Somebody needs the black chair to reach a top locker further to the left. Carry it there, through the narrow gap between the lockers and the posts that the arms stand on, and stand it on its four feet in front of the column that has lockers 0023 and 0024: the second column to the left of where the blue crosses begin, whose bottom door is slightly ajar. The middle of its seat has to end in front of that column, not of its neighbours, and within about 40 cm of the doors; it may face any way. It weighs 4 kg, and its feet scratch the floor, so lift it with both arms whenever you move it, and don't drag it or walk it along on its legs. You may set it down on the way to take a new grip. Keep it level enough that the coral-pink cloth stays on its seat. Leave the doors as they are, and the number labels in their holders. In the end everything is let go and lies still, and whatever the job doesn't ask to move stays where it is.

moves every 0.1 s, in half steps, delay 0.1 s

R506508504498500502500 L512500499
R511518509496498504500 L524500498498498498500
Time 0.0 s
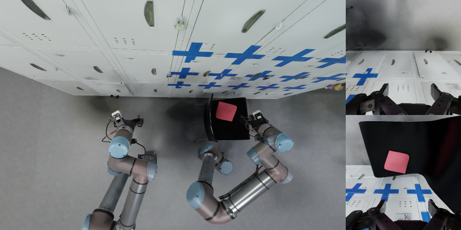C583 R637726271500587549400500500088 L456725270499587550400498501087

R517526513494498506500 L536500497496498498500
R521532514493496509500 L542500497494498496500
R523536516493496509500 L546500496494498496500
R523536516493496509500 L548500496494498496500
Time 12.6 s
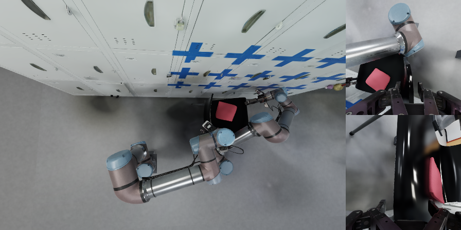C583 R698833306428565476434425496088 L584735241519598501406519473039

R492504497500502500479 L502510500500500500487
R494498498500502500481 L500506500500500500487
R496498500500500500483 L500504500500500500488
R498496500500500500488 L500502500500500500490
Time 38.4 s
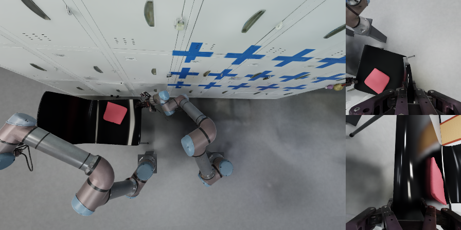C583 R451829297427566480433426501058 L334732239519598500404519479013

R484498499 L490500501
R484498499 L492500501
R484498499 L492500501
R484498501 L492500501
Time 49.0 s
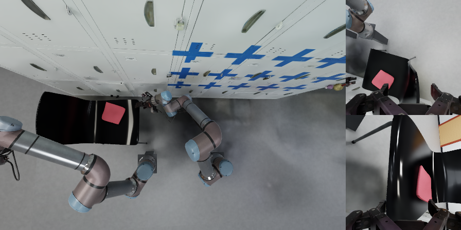C583 R454817294427565481434425500088 L334717234519598500404518479088

done
